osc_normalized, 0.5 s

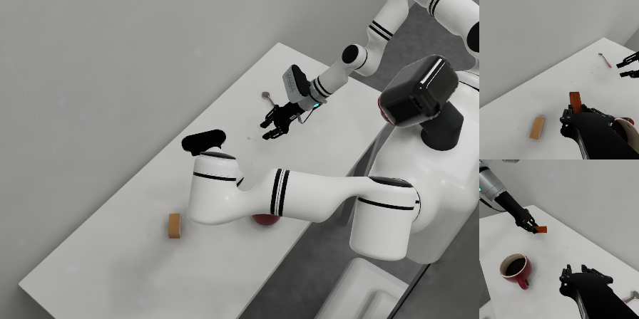R 419 -106 134, 50 41 -76, 70 -71 7, 33. L 434 113 126, 39 -35 -85, -62 -79 4, 28. Camera -56 662 1199, 36 -48 -80, -80 -59 0

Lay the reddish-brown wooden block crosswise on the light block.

[0.022, -0.238, -0.131, 0.030, -0.001, -0.500, -0.04, 0.057, 0.178, -0.070, 0.007, -0.001, 0.560, 1.00]
